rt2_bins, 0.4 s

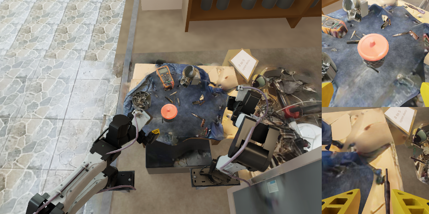R 352 -379 75, 78 -17 -60, -21 -98 0, 33. L 215 50 138, 57 -66 -48, -76 -65 -1, 93. Camera -115 3 910, 47 -1 -89, -4 -100 -1

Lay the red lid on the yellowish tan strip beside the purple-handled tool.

0 111 165 133 125 142 152 162 128 128 128 128 128 128 0
